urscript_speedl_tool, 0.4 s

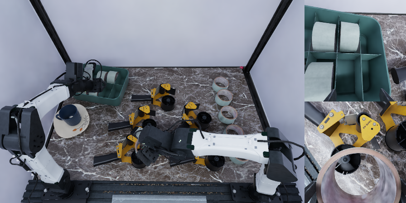R -41 712 269, -47 82 31, 57 2 82, 87. L -283 710 599, 33 71 63, 94 -25 -21, 56. Camera 860, -2 82 57, 100 2 0

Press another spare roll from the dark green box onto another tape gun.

speedl(in_tool([-0.021, -0.052, 0.030, 0.02, 0.03, -0.01]), a=5) # right
rq_move(71) # right
speedl(in_tool([0.014, -0.061, 0.024, 0.18, 0.00, 0.16]), a=5) # left
rq_move(105) # left
